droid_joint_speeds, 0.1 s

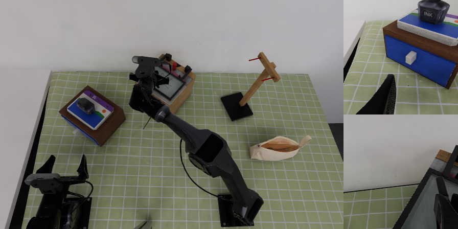R joints 48 133 -123 -56 60 74, 498 22 202, 85 -11 -51, -12 -99 1, 8. L joints -2 -1 0 1 23 -5, 163 299 147, 98 -2 -21, 0 -100 6, 100. Camera -9 4 851, 44 -8 -90, -2 -100 7

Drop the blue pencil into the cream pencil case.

[-0.21, -0.83, 0.90, 0.45, 0.11, 0.00, 0.97, 0.00, 0.00, 0.00, 0.00, 0.00, 0.00, 0.00]
